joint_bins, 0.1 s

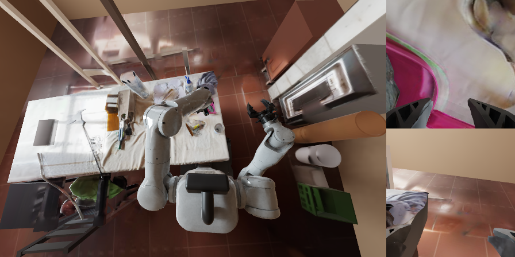R joints -94 -78 123 -128 0 50 48, 459 -310 219, 93 24 -29, 26 -97 1, 79. L joints 152 98 -115 -74 -44 -11 -45, 480 29 53, 10 7 -99, -52 85 1, 34. Camera 147 9 870, 22 10 -97, 3 -100 -9

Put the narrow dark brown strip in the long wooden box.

128 128 128 128 128 128 128 255 118 123 133 107 132 128 140 105
